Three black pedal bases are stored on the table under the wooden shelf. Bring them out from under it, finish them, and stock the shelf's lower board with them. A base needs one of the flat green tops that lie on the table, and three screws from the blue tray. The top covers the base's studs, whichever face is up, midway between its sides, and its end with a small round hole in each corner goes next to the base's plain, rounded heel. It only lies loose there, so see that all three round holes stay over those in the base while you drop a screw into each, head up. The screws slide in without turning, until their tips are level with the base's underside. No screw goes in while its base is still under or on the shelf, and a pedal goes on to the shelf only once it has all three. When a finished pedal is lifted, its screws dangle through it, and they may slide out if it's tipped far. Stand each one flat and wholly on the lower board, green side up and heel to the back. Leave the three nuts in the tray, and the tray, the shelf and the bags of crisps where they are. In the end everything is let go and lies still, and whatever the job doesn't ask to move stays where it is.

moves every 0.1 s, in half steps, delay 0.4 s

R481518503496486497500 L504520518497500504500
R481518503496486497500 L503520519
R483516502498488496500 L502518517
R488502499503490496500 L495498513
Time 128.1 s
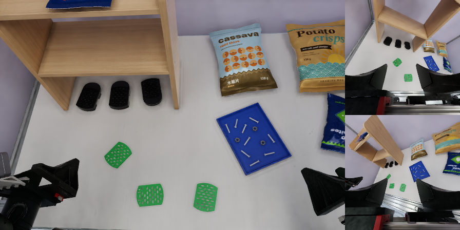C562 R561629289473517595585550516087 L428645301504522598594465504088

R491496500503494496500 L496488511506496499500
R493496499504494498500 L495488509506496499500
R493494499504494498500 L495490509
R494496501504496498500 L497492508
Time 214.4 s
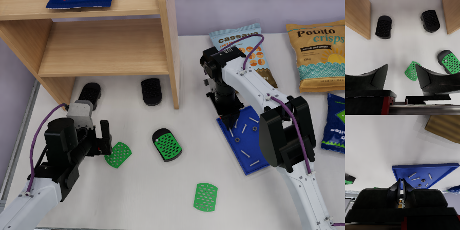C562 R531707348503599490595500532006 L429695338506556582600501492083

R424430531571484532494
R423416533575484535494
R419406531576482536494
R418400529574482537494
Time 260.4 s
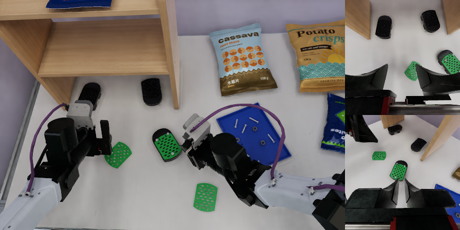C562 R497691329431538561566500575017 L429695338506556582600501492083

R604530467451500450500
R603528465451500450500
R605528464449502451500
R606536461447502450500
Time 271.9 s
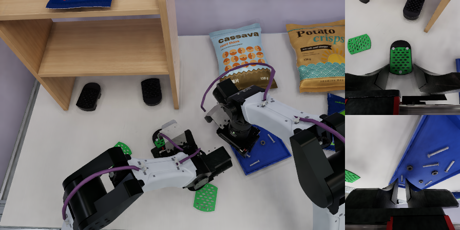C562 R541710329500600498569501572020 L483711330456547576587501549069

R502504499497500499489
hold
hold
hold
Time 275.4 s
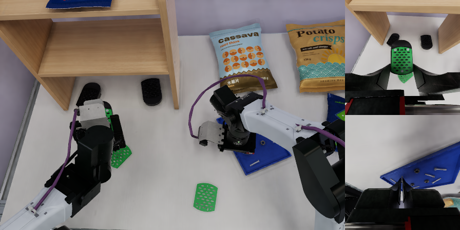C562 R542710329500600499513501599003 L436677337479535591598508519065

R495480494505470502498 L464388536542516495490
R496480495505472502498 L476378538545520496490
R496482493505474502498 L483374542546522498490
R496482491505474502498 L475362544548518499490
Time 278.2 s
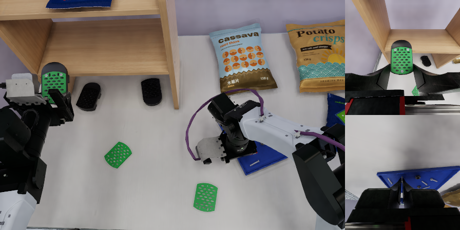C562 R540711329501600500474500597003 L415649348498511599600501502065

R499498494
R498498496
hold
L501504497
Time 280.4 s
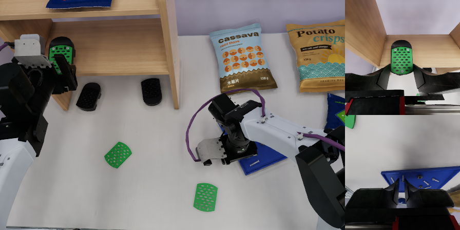C562 R540709327499600499475501597015 L416648369502519598600500498065

R511500522499562494500 L507530519491500500490
R516510519495564494500 L503530521491500500490
R517512516494564492500 L502530521488500499490
R519508520496564493500 L503532519487500500490
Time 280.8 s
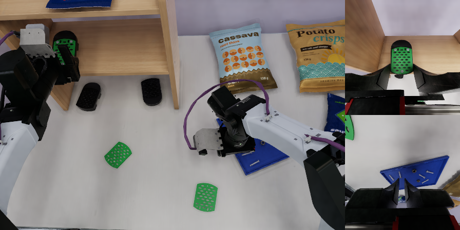C562 R538704330496600504491495599014 L416650376503522597600500497065

R517504521496564493500 L503532510480500501490
R517506521497564495500 L504530503476500501490
R517506521496566493500 L504526498474498502490
R517508521496566493500 L505526496476498501490
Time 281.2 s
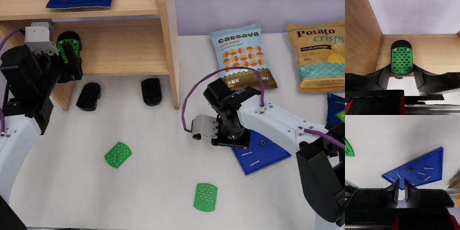C562 R537703332497600503517497598014 L417653379503526597600500497065

R517508521496566493500 L504530494476498501490
R517510521496564493500 L501534493474498502490
R519508520496564493500 L498534492475498503490
R517508521497564495500 L498532492475498503490
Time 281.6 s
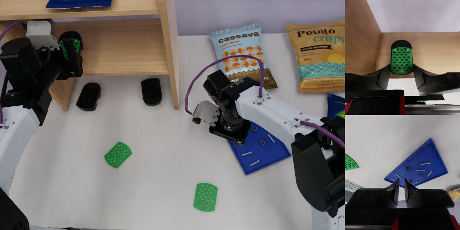C562 R536702335498600503544498590014 L417653380504533594600499496065

R517508521497564495504 L499522498481498503490
R515510522497564495500 L501512506486498503490
R513510522496564495500 L502512508489498501490
R513512522496564495500 L502514504492498502490
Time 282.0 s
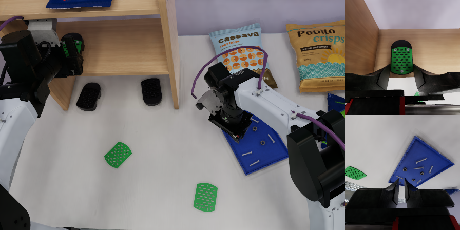C562 R536702337499600501567500574014 L417654380504540591600499496065

R514512520496564495500 L502520499492498502490
R514512520496566495500 L501522497492498502490
R512512521496564495500 L502520499494498501490
R511514523496564495500 L500518500494498501490
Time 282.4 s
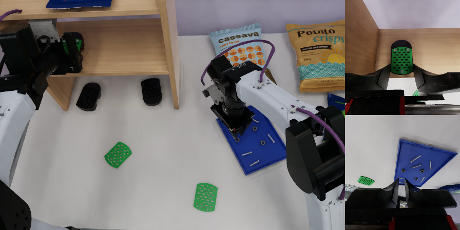C562 R536701339499600500585500553018 L417653381504544590600499496065

R511516523496564497500 L500516500
R512518521496564497500 L500512500
R512518521496564497500 L500504500
R509520522496562497500
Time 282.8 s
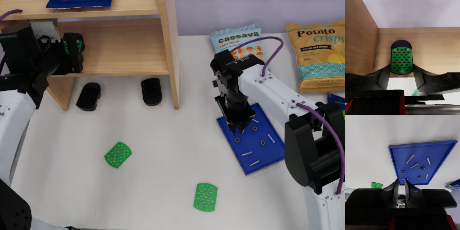C562 R536701342500600499596500527018 L417654380504546589600499496065

R508524521496552497500
R510530515496540497500
R511532513496530497500
R512526512499522498500
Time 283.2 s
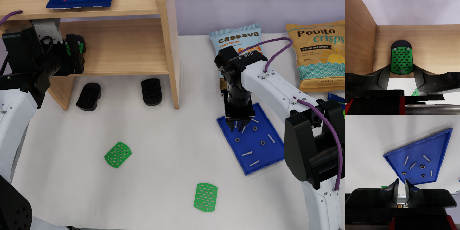C562 R535702344500600499600500499018 L417656380503547588600500496065

R514524511499514498500
R514522511501510497500
R516522510500508496500
R515522508500506496500
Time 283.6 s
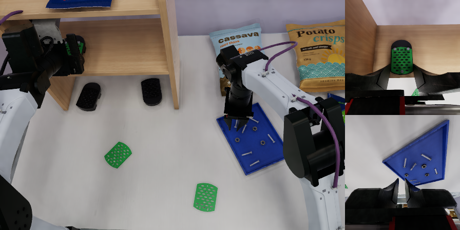C562 R535703344499600497598500482018 L417656380503547588600500496065

R517522507498506496500
R516520505
R513518503
R509512500
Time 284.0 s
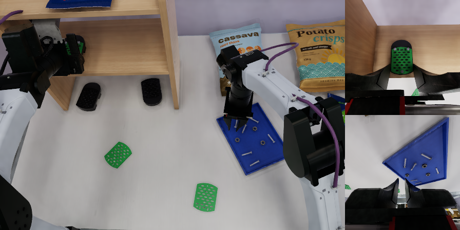C562 R534703345499600497598500479018 L417656380503547588600500496065

R504504498
hold
hold
hold
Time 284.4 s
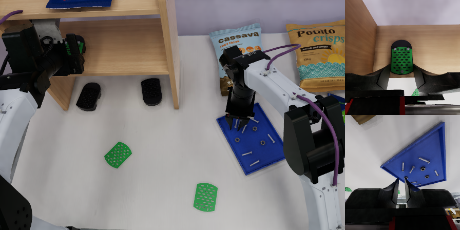C562 R536706346499600497597500476018 L417656380503547588600500496065

R505504515502500499500 L500502500
R509510531504502500500 L500504500
R510516542 L500504500
R509514554508502503500 L500504500
R505510547508502503500 L498504501500500500514
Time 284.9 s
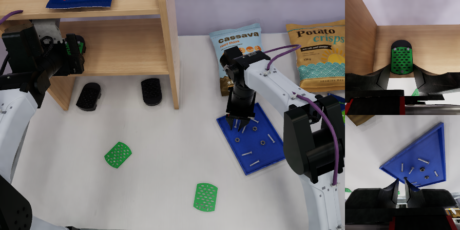C562 R536706346500600497597499476018 L417656380503547588600500496065

R502506535505500502500 L498504501500500500514
R497498521 L497504499500500500514
R497496517 L497504499
R497496513 L499506498
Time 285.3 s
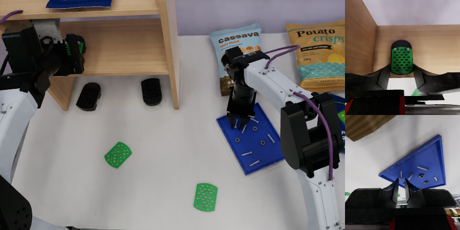C562 R538710349500600496596499474018 L417656380503547588600500496065

R497496513 L499506498
R497496513 L498496487501498502500
R497496513 L497488477503498501500
R498496510 L497486448
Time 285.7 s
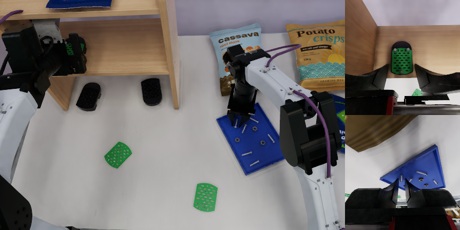C562 R538711351500600496596499473018 L417655381503547588600500496079

R499496507 L497486421
R499496503 L496482402507496501500
R499496503 L496480397509496500500
R498496501 L495490413507496501500
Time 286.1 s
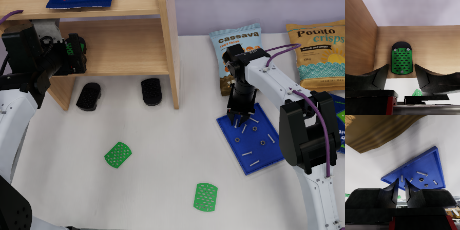C562 R538711352500600497596499473018 L418655380503547588600500496079

L501502420505496502500
L506518421504494500500
L508528420503494501500
L525540447500494500500
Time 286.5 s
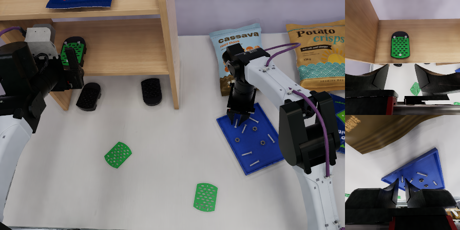C562 R538711353500600497596500474018 L418652366503543590600500496079

L546550475
L558568496496496500500
L555582500493492499500
L551578504494490501500
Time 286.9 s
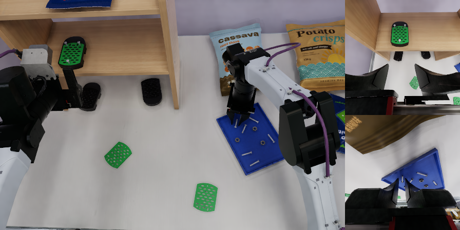C562 R538711353500600497596500474018 L419654354501541591600501498079

L547574506496488500500
L547574506497488499500
L547572506497488499500
L547572506497488499500
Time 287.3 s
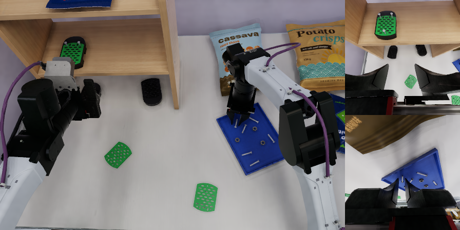C562 R538711353500600497596500474018 L430663352503542590600501496079

L556562506497488499500
L563554507497486499500
L548536503497488499500
L540542505497486499500
